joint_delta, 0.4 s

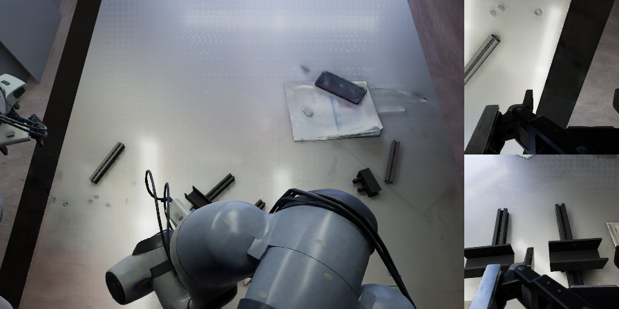R joints 55 13 7 -142 -63 115 -24, 340 -30 96, 62 -54 -57, -68 -73 -5, 87. L joints 3 6 20 -127 -3 133 6, 496 500 173, 0 0 -100, -34 94 0, 88. Camera -59 -81 1105, 52 3 -85, 6 -100 0

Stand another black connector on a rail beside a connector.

R491481507602780487481501 L500500500500500500500501
